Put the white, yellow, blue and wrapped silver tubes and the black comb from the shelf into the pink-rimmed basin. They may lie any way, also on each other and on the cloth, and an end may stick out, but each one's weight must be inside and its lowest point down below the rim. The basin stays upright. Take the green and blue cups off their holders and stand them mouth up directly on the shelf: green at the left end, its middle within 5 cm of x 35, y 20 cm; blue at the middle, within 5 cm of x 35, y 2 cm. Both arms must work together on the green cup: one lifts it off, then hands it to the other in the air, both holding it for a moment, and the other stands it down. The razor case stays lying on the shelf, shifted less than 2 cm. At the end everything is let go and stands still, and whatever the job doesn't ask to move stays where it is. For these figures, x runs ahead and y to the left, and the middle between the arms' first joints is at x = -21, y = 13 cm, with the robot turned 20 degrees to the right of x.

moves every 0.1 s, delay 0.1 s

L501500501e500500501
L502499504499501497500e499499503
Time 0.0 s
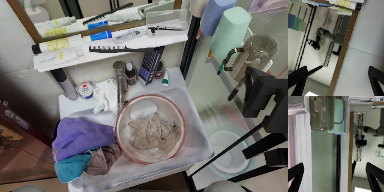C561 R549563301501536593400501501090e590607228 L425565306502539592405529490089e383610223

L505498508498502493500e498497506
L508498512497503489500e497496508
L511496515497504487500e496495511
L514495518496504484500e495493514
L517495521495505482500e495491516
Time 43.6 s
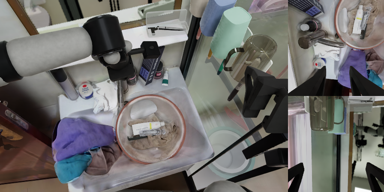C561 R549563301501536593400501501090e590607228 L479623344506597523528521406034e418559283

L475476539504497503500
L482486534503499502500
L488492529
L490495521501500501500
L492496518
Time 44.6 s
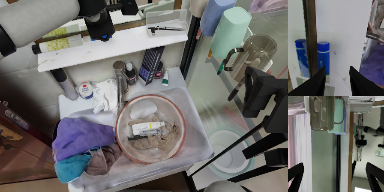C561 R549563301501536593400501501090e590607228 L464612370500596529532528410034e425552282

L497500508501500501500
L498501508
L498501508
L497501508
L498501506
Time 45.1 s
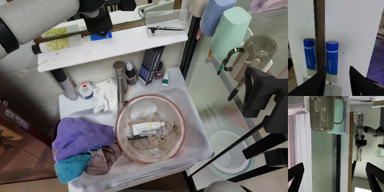C561 R549563301501536593400501501090e590607228 L463611373499595530533529410034e427553283

L500501503
L502502501
L502502501
L502501501
L501501501
L502501501
L501501501
L501501501
L501501501
L501501501
L502501501
hold
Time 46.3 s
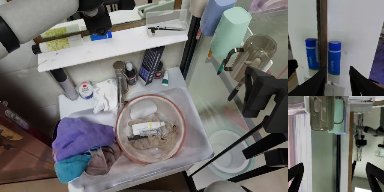C561 R549563301501536593400501501090e590607228 L462611374499595530532529410034e427553283

hold
hold
hold
hold
hold
L499508503500500500518
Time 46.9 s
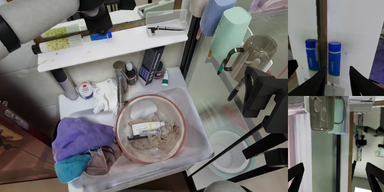C561 R549563301501536593400501501090e590607228 L463612374499595530532529410034e427553284

L498515504500500500518
L497518505500500501511
L498513504
L498509504
L498508503
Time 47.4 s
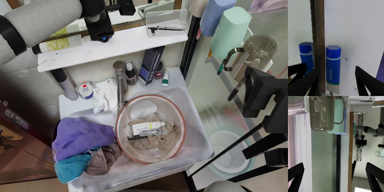C561 R549563301501536593400501501090e590607228 L462618376499596529532528410051e427556285

L497508503
L498507503
L498507503
L499506503
L499503502
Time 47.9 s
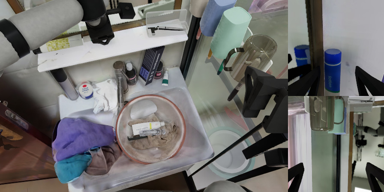C561 R549563301501536593400501501090e590607228 L462621377499596529532528410051e427558286

hold
hold
L499499502
L499499502
hold
hold
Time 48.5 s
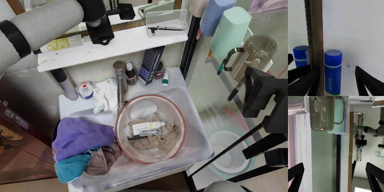C561 R549563301501536593400501501090e590607228 L462622377499596530532528410051e427559287

hold
R500500500500500500481 L500500500501500500460
R500500501500500500481 L500500500500500500460
R500501501500500500491 L500502499500500500462
R500501501e500496490 L501502499499500499473
R496501505498501500500e502489489 L502490495499500499473
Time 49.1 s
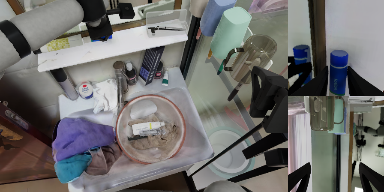C561 R549563301501536593400501500069e590606228 L461622378498595531532530410027e427558286

R493502510496503501500 L504478491499500499474
R488504515494505501500 L509472482498501499490
R486503517493506501500 L513473475497501499490
R485505519492506500500 L518487469495502498490
R485504518493506500500 L518500466495502497490
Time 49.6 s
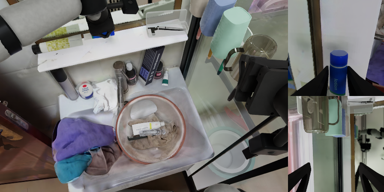C561 R544563307505543590400497507070e592598228 L466612371500596529530528409027e426553283

R487503516494506499500 L516506467495502497490
R488503515495505499500 L514509470495501498490
R489501514495505499500 L515512470495501498490
R489501514495506500500 L518514468495502498490
R492500510497504500500 L513511476496501498490
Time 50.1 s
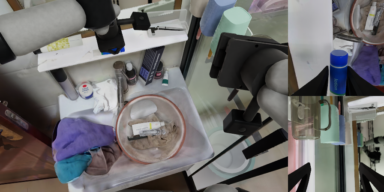C561 R538565315513553584402497517070e592586232 L474616356505597522526520406027e423552281

R494499510497504500500 L512513479496501498490
R494499512496506501500 L514516477496501498490
R492499513496507500500 L518523471494502498490
R494499509497505499500 L513517479496501498490
R496500510497505499500e494489511 L512517482497501499490
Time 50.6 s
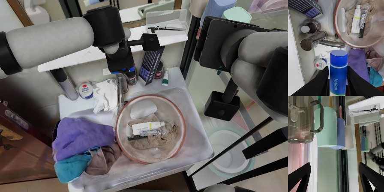C561 R535566320519558579403498526070e591576237 L481624345508598516523514404027e421556283

R496500511497506501500e493488513 L515522479496502499490
R494507514494506501500 L518528474495502498490
R496508511495505500500 L514521480496501498490
R496501509497505500500 L512520483496501499490
R498501511497506501500 L513524483497502499490e504512506
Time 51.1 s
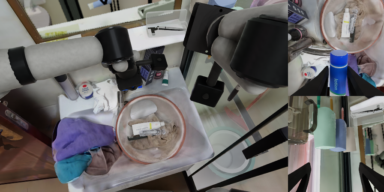C561 R532566325525563574406498534070e588569242 L486635338510599512522509403027e421564286

R497503513496507500500 L518530477496503498490e505515508
R498502509498505500500 L513523481496502499490
R498501508498505500500e494481502 L513522484496502499490
R499501509497507501500e492478501 L514527484497502499490
R496499509498507500500 L515534480496502498490
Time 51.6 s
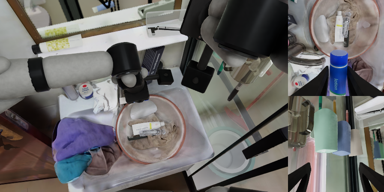C561 R533568331532568566411499545070e585563245 L492646331512599509519506402027e423570289

R495497505499504499500 L511526482496501498490
R499501507498505500500 L510524486497501499490e506510504
R500502508498506501500 L511528486497501499490e509512504
R501503509497507500500e488475499 L512533484496502499490
R501502507498506500500e489475496 L509524488497501499490
